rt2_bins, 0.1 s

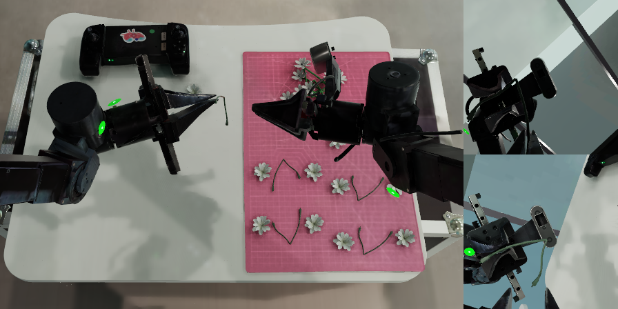R 362 -61 213, 27 94 -20, 30 -28 -91, 22. L 371 13 229, 32 -95 -1, 72 24 65, 3. Camera 0 -4 845, 42 -2 -91, -2 -100 1

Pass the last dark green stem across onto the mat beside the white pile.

0 128 128 128 128 128 128 196 128 128 128 129 128 128 255
